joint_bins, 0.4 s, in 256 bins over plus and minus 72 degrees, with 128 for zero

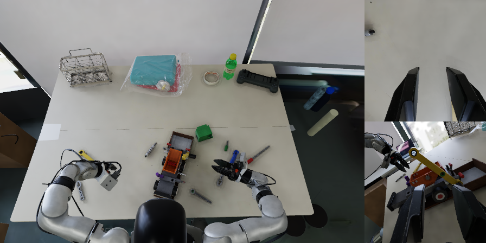R joints -43 -83 83 14 112 -22 73, 276 -179 128, 42 91 0, 81 -37 -45, 29. L joints -105 88 -127 10 1 -41 -29, 275 234 69, 23 -30 -93, -64 68 -37, 31. Camera -5 -37 995, 48 -2 -88, -3 -100 1

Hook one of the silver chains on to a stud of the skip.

128 128 128 128 128 128 128 93 125 166 126 100 188 140 133 97
